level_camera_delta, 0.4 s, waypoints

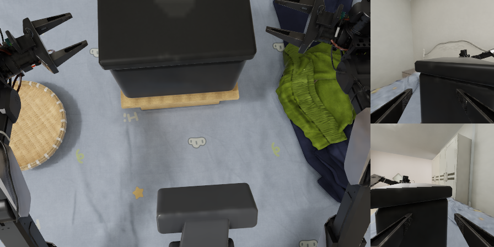R 194 618 377, -94 8 33, 33 -1 94, 65. L -234 617 340, 85 9 51, 52 0 -86, 66. Camera 835, 0 97 22, 100 0 0

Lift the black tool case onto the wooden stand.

R515493499500502500529 L485494497501499501528
